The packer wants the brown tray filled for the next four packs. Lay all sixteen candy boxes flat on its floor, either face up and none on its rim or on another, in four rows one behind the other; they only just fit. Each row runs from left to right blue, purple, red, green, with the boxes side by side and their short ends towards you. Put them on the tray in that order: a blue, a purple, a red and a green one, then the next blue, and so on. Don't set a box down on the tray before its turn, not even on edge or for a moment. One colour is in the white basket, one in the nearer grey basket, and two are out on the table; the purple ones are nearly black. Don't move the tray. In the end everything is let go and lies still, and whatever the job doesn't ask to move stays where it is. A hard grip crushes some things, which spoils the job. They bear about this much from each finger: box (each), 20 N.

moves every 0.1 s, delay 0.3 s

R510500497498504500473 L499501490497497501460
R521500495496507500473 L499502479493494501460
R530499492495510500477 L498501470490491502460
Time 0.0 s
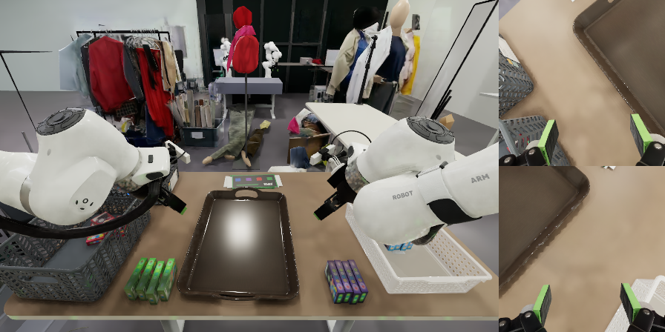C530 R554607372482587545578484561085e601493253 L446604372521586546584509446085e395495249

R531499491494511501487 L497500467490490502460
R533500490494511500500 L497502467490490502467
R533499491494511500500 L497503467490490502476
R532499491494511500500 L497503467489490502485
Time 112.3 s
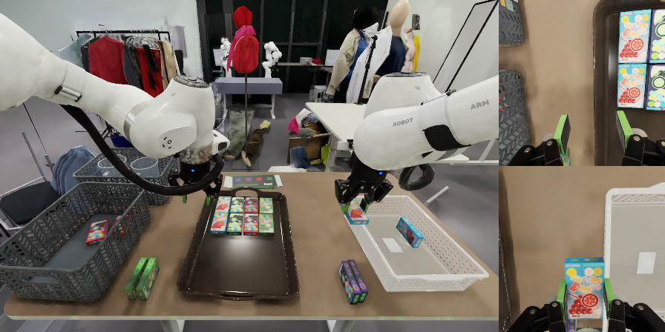C530 R569603365500600508600500503045e599493252 L459605376488598517599511504057e407497272

R466507501 L474492498
R467507501500501499500 L473492498501499498500
R468507501 L474491498
R467506500 L474492497
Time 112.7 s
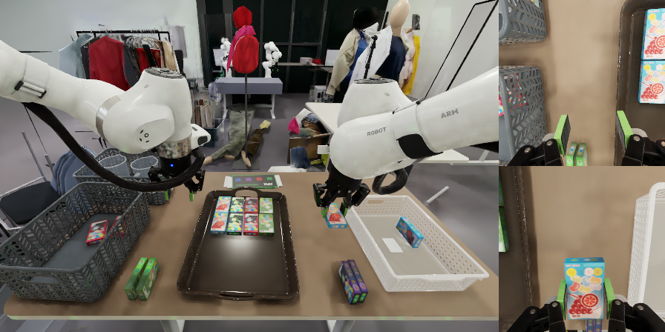C530 R555606364500600508600500502045e597493257 L448601376490598517599510505057e404496265

R467507500500501500500 L474492497500499499500
R467507500 L473492497
R467507500501501500500 L473491498499499499500
R467506500 L474491497
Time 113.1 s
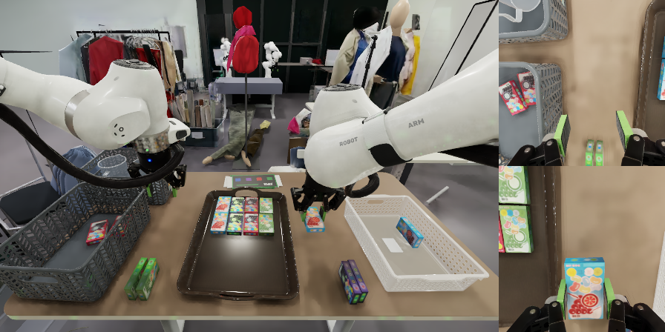C530 R541609363500600508600500501045e594494263 L437597375491598518599508507057e401495258

R467506500500501500500 L474491498500500499500
R467506501 L473492497500499498500
R467507501 L473494497
R467507500500501499500 L472498497
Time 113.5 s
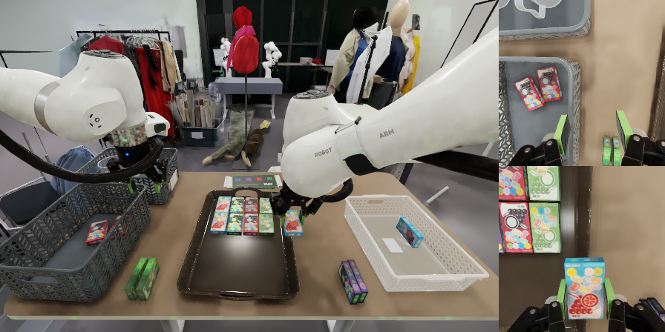C530 R527611362500600508600500500045e590495269 L426593374492598517599507508057e399495254

R467506499 L473501498500499499500
R467505500500502500500 L473507497
R467506500 L475511499501499498500
R467507500 L480518499
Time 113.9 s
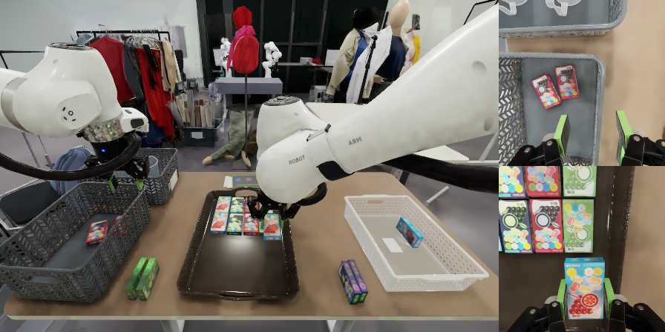C530 R514614361500600508600500499045e586498276 L414591373494598517599505510057e397495250

R467507500 L482521499501499498500
R466505500 L486524499
R467505500501501499500 L488526501500499499500
R481503501 L494516501
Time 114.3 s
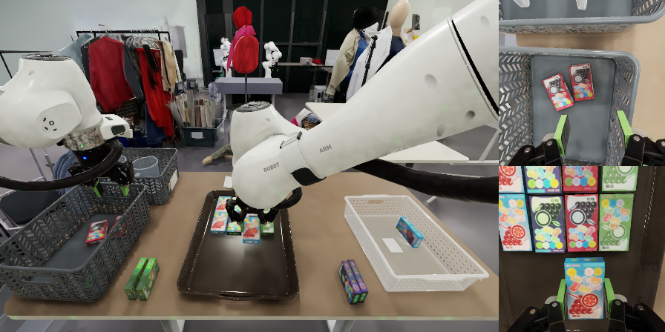C530 R500617361500600508600500498045e581502283 L404597373496598517599502511057e395495249

R483504501 L495514501
R483503502 L495514500
R477504500 L493518500500500499500
R487503501 L496511502
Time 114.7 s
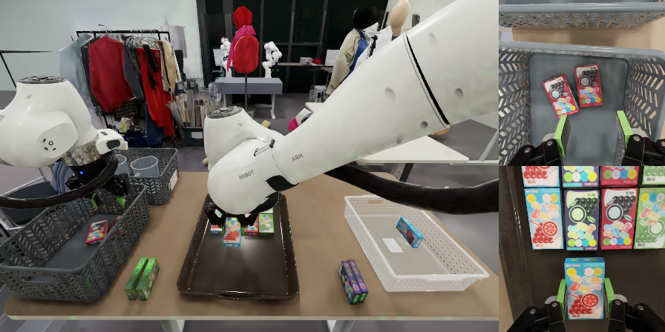C530 R489619360501600508600500497045e575506288 L400605372497598517599501513057e395495252

R493501503 L498506501
R492501501500501500500 L498507500
R488503500 L497510500501499500500
R490502501 L497509501
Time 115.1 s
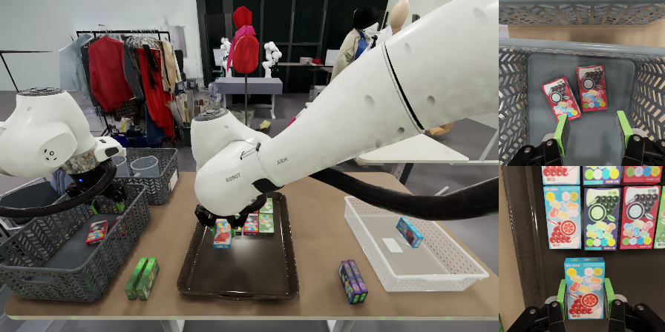C530 R482620360501600508600500497045e572509291 L398610372498599517599500513057e395495255

R493501502 L498506501
R493501501 L498505501
R492502501 L497507501
R493502501 L497507501
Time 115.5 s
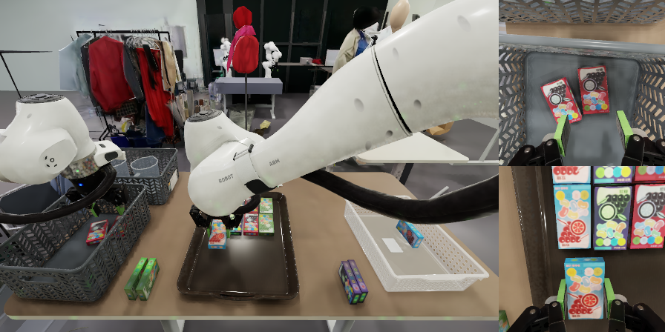C530 R479620360500600508600500496045e570510292 L397613372498598518599500514057e395495256

R496501501 L498504501
hold
hold
hold
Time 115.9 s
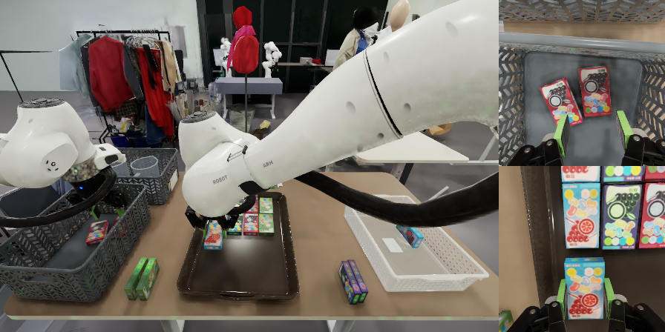C530 R476621359500600508600500496045e569511293 L397615372498598518599500514057e395495257

hold
hold
hold
hold
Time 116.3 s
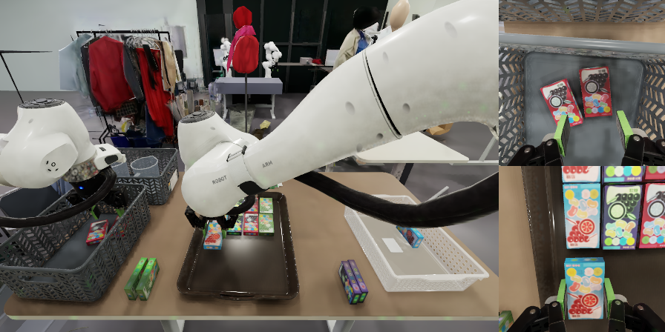C530 R476621360501600508600500496045e569512293 L396615372498598518599500514057e395495257

R500507499
R500514498
R500517499
R500514500
R500510500
R499509499
R500506502
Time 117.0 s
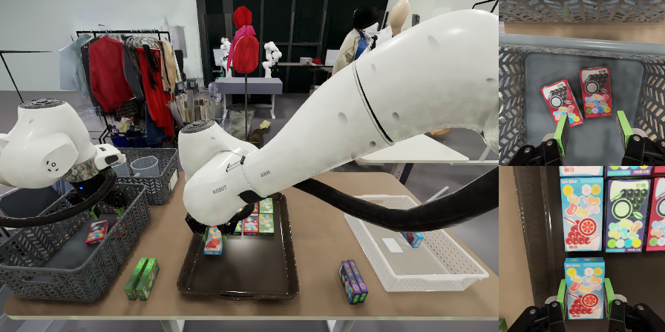C530 R476626359501600508600499496045e568513294 L396615372498598518599500514057e395495258

R500503505
R500500504500501500507
R499500501500500500507
R500500500500500500505
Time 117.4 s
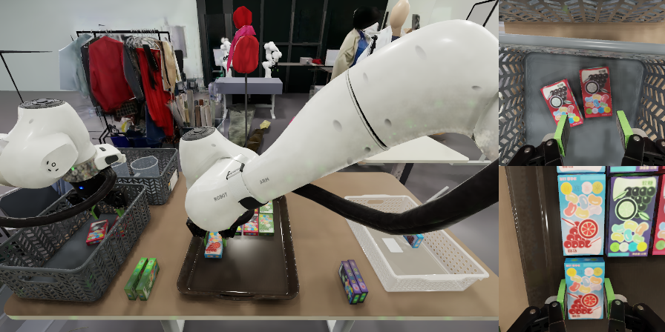C530 R476629359501600508600499496045e567514295 L396615372498598518599500514057e395495258

hold
R504490499500500500506
R507481496500500500506
R519480490
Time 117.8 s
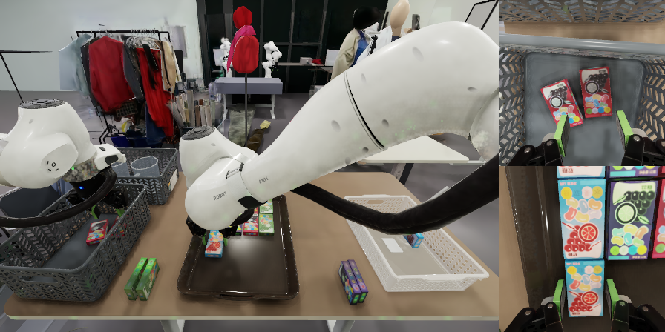C530 R476629360501600508600499496052e567514295 L396615372498598518599500514057e395495258

R528487485
R533495483
R531494484500499501500
R531494483
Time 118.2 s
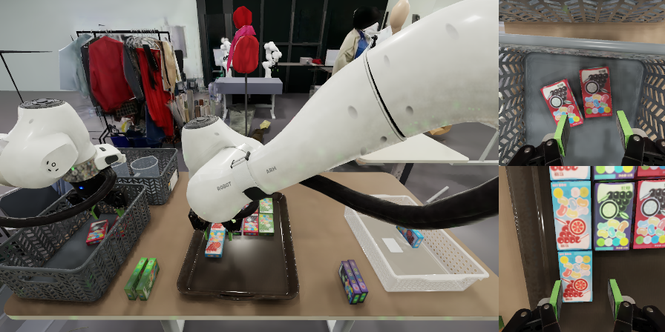C530 R481623358502600509600498495058e570510291 L396615372498598518599500514057e395495258

R531495484
R531496484499499501500
R530496484
R531495484
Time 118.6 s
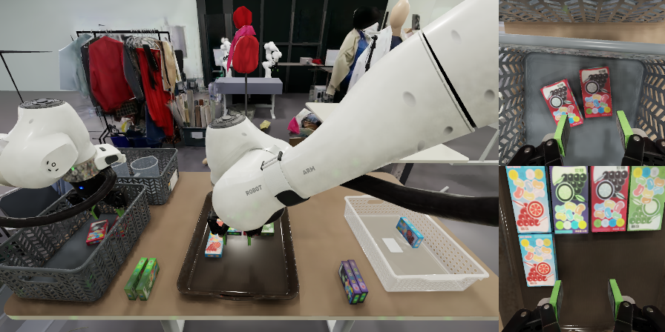C530 R494620352502600509600498496058e578502282 L396615372498598518599500514057e395495258

R531496484
R531496484500499501500
R531497484
R532496484
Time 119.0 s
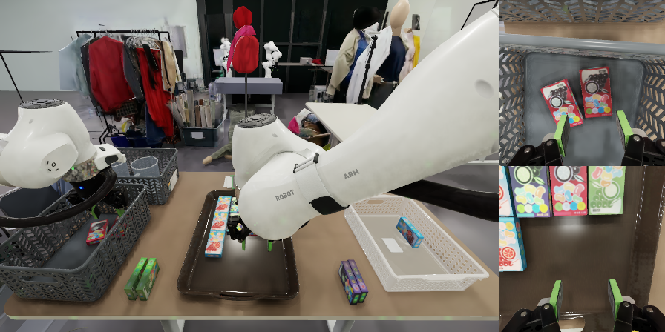C530 R506618346502600508600499497058e585497272 L396615372498598518599500514057e395495258

R532496484
R531496485501499501500
R531497485
R531497484
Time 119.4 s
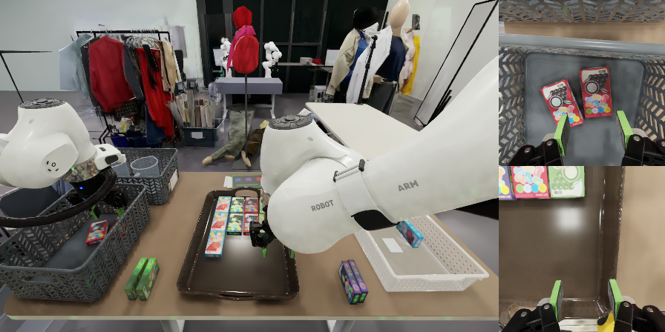C530 R519617340501600508600499497058e591494260 L396615372498598518599500514057e395495258

R531496484
R531496484499499500500
R531496484
R518498490
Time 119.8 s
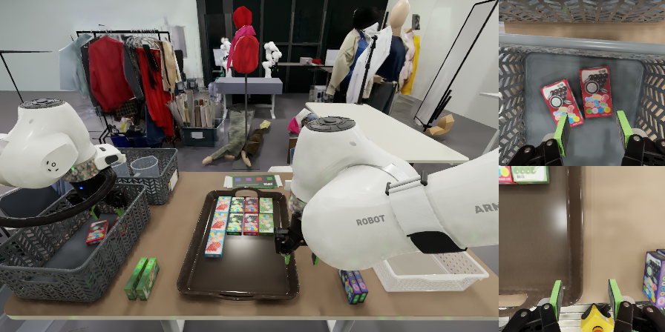C530 R532615334501600509600499498058e598493247 L396615372498598518599500514057e395495258

R516498491
R517499491
R521498490
R512498493
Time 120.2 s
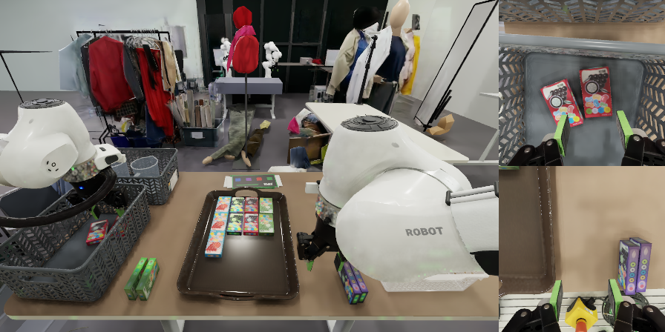C530 R542613329501600508600499499058e604494237 L396615372498598518599500514057e395495258

R508500494
R509500495
R511499494500499501500
R508499495
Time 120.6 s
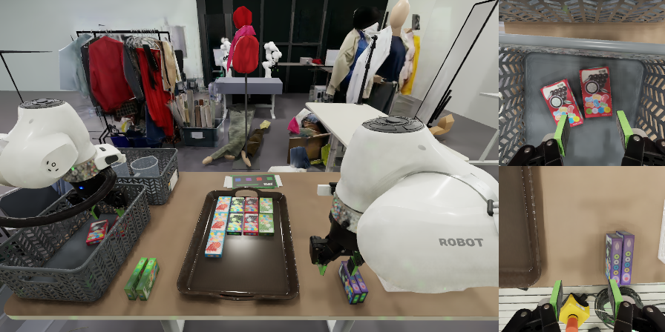C530 R548612326501600508600499499058e608496231 L396615372498598518599500514057e395495258

R507500495
R507500496
R507499496
R507499496
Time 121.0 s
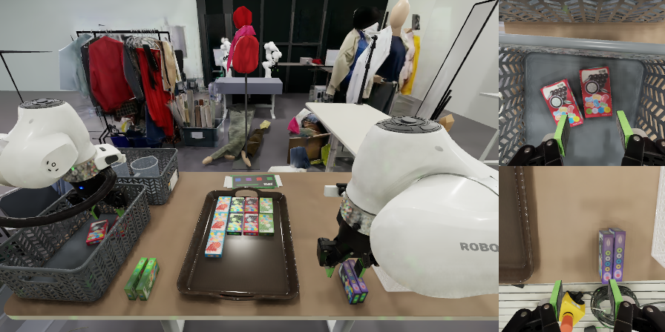C530 R551612325500600508600500499058e610497228 L396615372498598518599500514057e395495258

R504500497
R502501498
hold
hold
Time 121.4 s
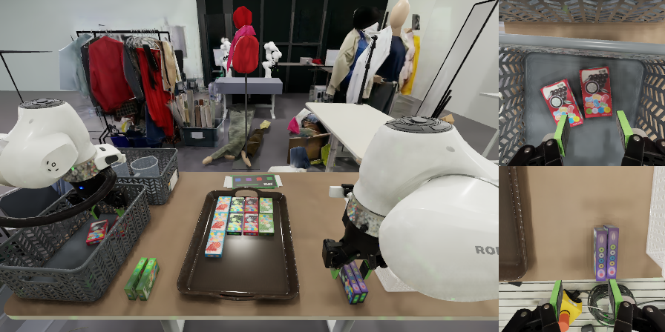C530 R554611324500600508600500499058e612498225 L396615372498598518599500514057e395495258

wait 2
R498507506
R496514513
R495521517500499499500
R496521517
R497516510
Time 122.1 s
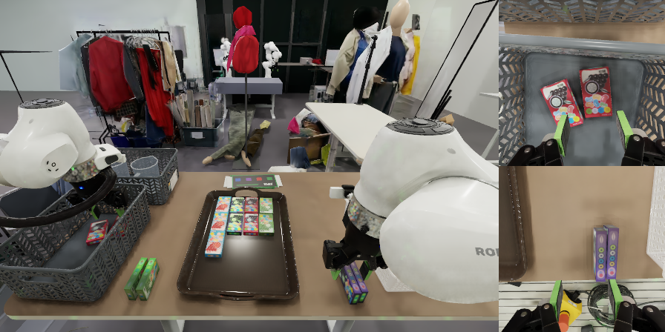C530 R553613324500600508600500500058e611498227 L396615372498598518599500514057e395495258

R499513505
R501508502
R501505501
R501505501
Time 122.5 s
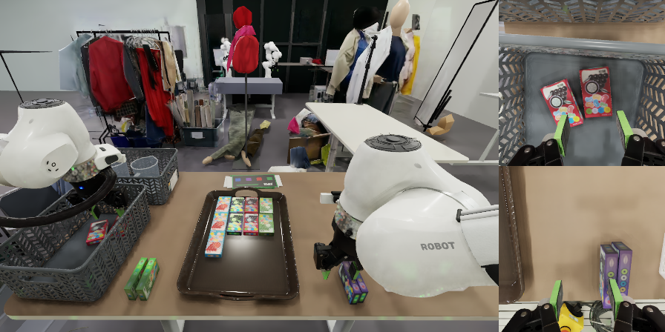C530 R552621329500600508600500501058e605494237 L396615372498598518599500514057e395495258

R501505501
R499505501
R496505501
R488505501
R480505501
R476505500
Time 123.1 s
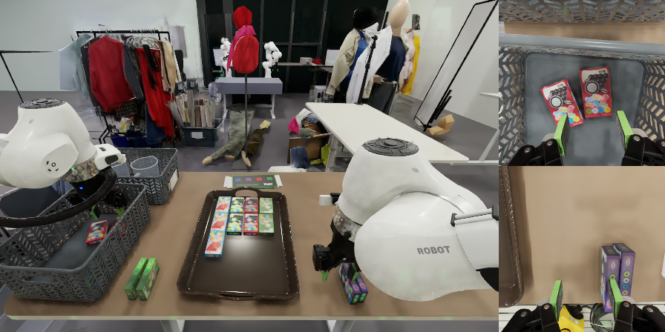C530 R551622329501600508600499501059e604494239 L396615372498598518599500514057e395495258

R478502499
R496494495
R510490493
R516492492
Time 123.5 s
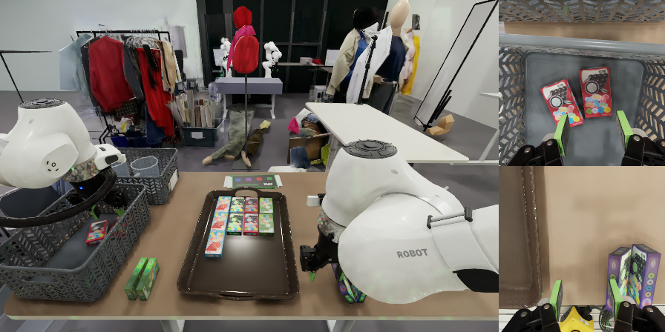C530 R543623329501600508600499501058e602494242 L396615372498598518599500514057e395495258

R511494493
R508496494
R509495495
R508496495
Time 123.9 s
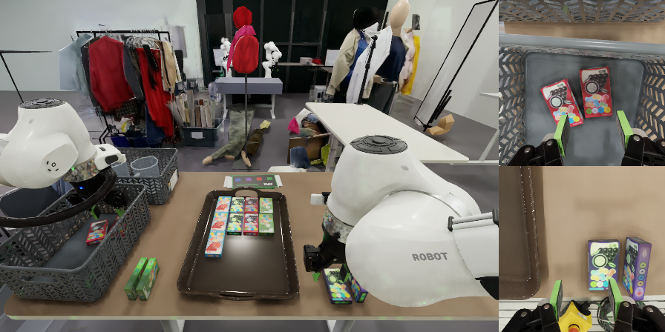C530 R546620327501600509600499500058e604494237 L396615372498598518599500514057e395495258

R506496496
R506496497
R506496496
R506497496
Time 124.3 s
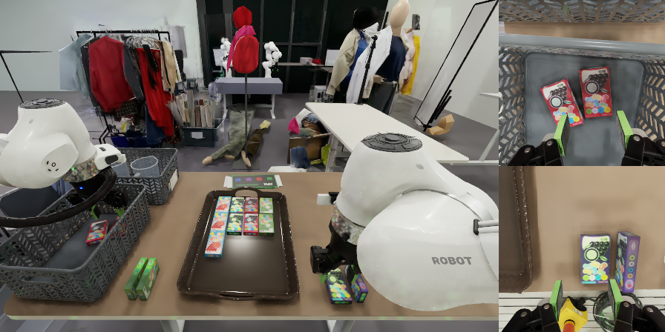C530 R549618325501600509600499500058e607495233 L396615372498598518599500514057e395495258

R504498497
hold
hold
hold
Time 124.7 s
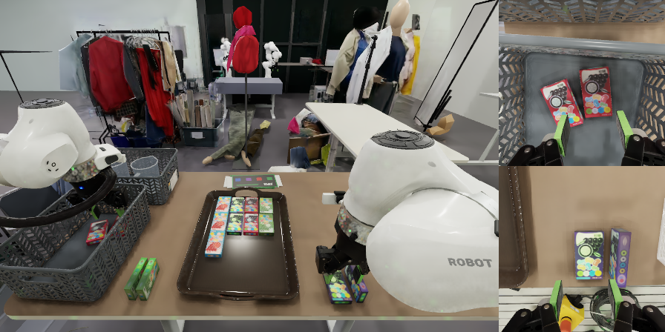C530 R551616324501600509600499500058e608496230 L396615372498598518599500514057e395495258

R500507508500500501506
R500514516500500501506
R500520517
R500518512
R500515505
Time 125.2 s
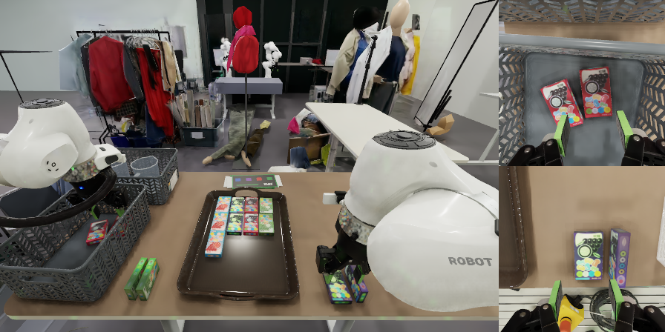C530 R551618325500600508600500500062e608496232 L396615372498598518599500514057e395495258

R501515502
R501515501
R500511501
R500508502
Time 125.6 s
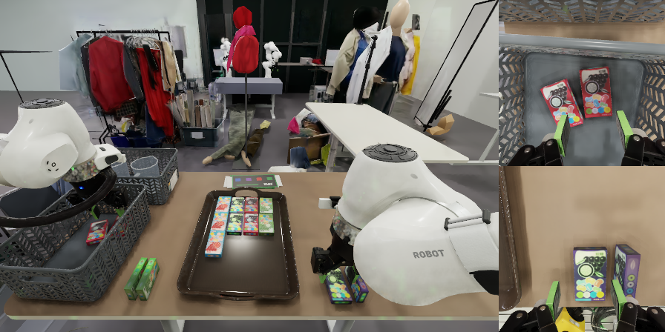C530 R551625329500600508600500501064e603494241 L396615372498598518599500514057e395495258

R500508501
R501506501
R501503501
R501500502501501499480
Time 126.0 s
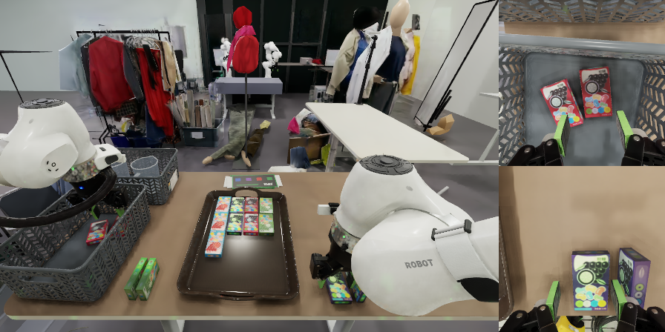C530 R551629329500600508600500501064e601493244 L396615372498598518599500514057e395495258

R500500501501501499480
R500500501500500499484
R500499501500500500494
hold
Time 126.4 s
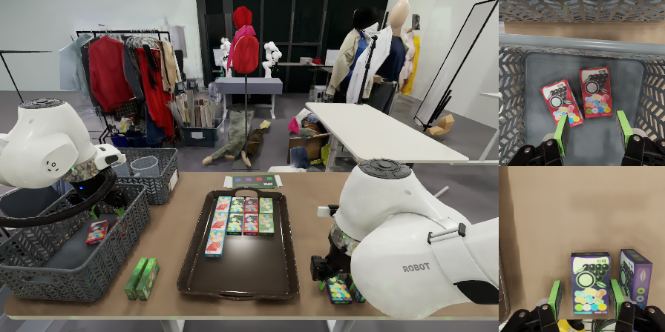C530 R552631329500600508600500500056e600493246 L396615372498598518599500514057e395495258

hold
R497490501
R495479503
R485474506500500502500
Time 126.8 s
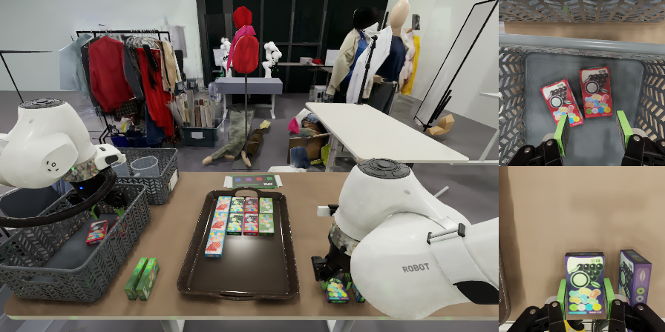C530 R552631329500600508600500500045e600493245 L396615372498598518599500514057e395495258

R477478508499500503500
R472486511499501503500
R472488512499501503500
R470490512500501503500
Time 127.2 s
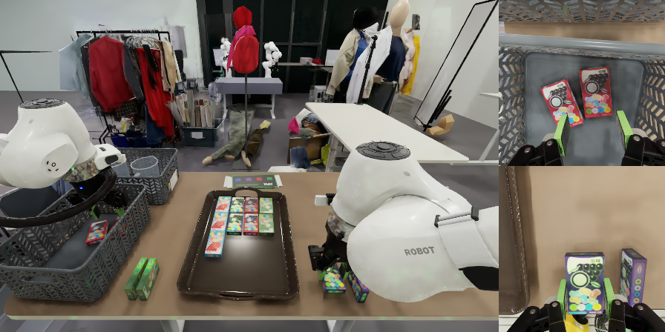C530 R547623331499600509600501500045e602494242 L396615372498598518599500514057e395495258

R470492511500501503500
R469495513499501503500
R469496514499501503500
R469498514500500503500
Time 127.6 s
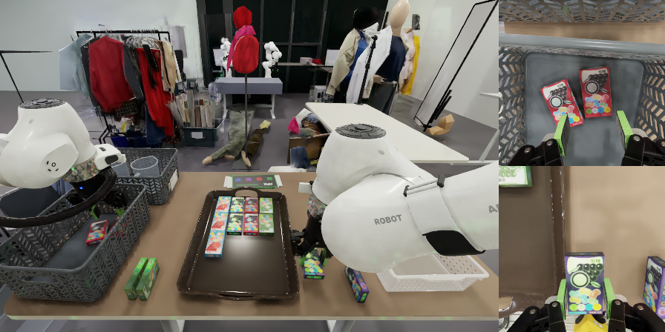C530 R536618337495599509600506499045e599493248 L396615372498598518599500514057e395495258

R468498513500500503500
R469500513500501503500
R469501514
R469502514500501502500
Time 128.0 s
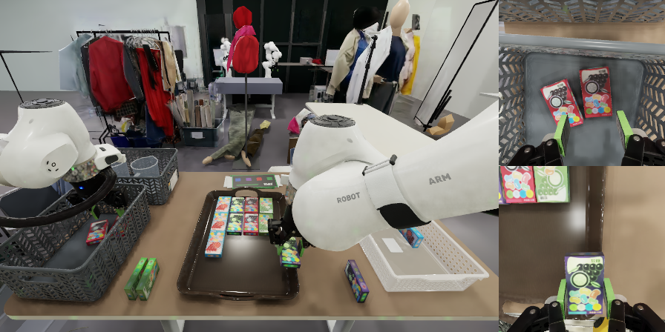C530 R523616342490599509599510498045e594493257 L396615372498598518599500514057e395495258

R468502514500501503500
R469503514500501503500
R469504514500501502500
R481503508
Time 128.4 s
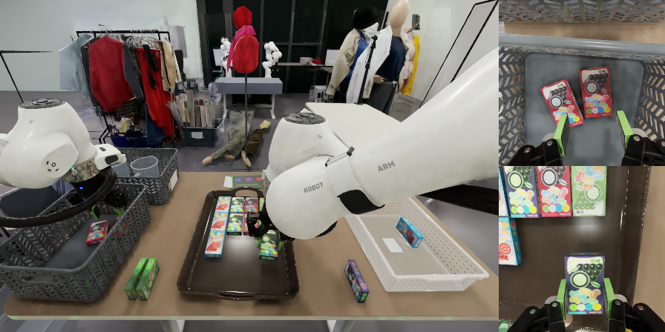C530 R510617348487599509599514497045e589495266 L396615372498598518599500514057e395495258

R484502508500500501500
R485501507501500502500
R479502509
R488503505
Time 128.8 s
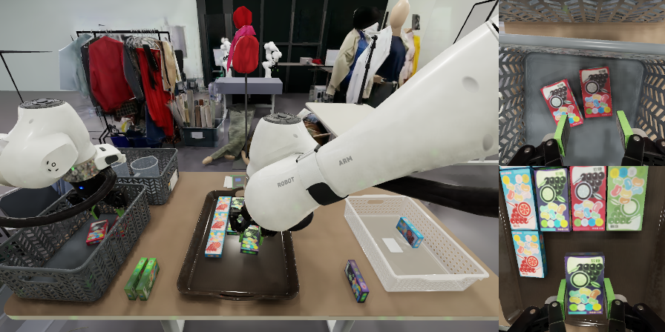C530 R500618353484598509599516497045e584498275 L396615372498598518599500514057e395495258

R491501504
R491500503500501501500
R489501503
R491502504
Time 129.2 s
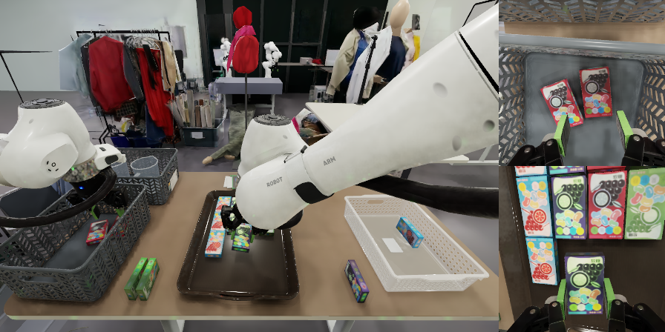C530 R495619355482598509598518497045e582500278 L396615372498598518599500514057e395495258

R493501503
R493501503500500501500
R493501502
R493500503
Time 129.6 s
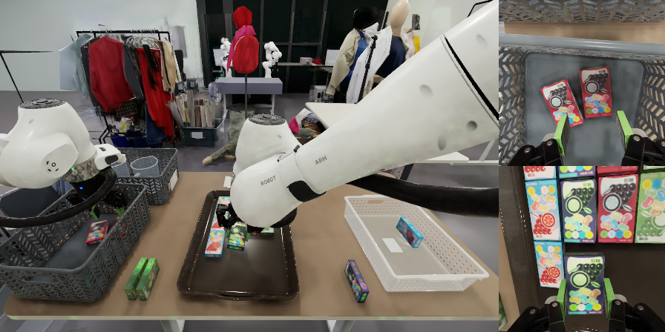C530 R491619357481598509598519496045e581501280 L396615372498598518599500514057e395495258

R495500501
R498500500
hold
hold
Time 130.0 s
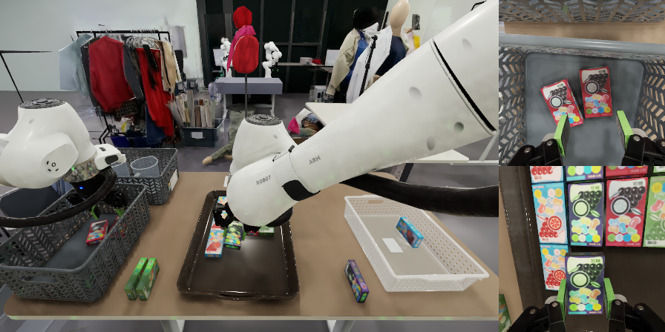C530 R489620358480598509598520496045e580501282 L396615372498598518599500514057e395495258

R500507497 L501508504500500499494
R501514494500499501500 L503515508499500499494
R500517495 L504523513500500499495
R500515498 L505523514
R499510500 L504520509
